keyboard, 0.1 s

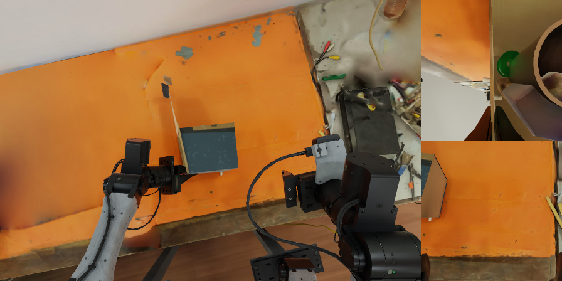R 192 578 15, -11 88 46, 98 1 22, 98. L -67 796 13, 79 61 8, -9 -2 100, 3. Camera 890, -2 99 13, 100 2 0

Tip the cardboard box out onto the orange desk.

L> d2 r2 w2 l1 x3
